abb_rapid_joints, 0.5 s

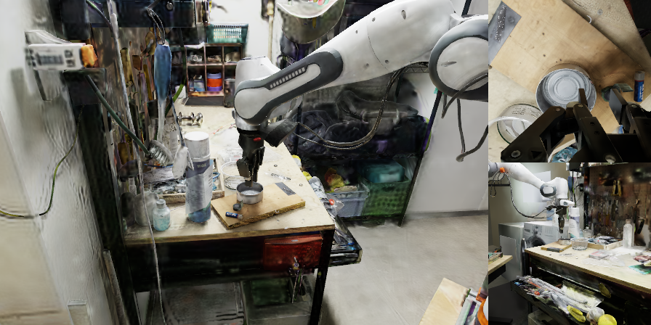R joints 5 18 -3 -102 1 121 -17, 637 29 103, -1 -1 -100, -31 95 0, 32. Camera 74 631 564, 63 -64 -44, -71 -70 1
MoveAbsJ [5.0,17.6,-2.7,-102.2,1.4,120.7,-17.0], vmax, fine, tool0;
g_MoveTo 32.3;

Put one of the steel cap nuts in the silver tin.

MoveAbsJ [1.5,16.3,-7.3,-104.5,3.1,121.3,-8.8], vmax, fine, tool0;
g_MoveTo 31.9;
